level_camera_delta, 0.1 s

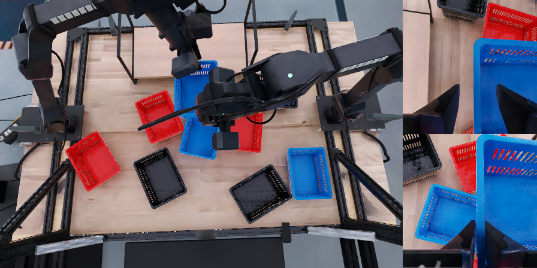R 15 551 193, -50 86 11, -4 -15 99, 5. L -13 541 340, 46 87 -16, 3 -19 -98, 33. Camera 765, -1 97 25, 100 1 0

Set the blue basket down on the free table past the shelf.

R505497504500500500495 L481469506500499496501
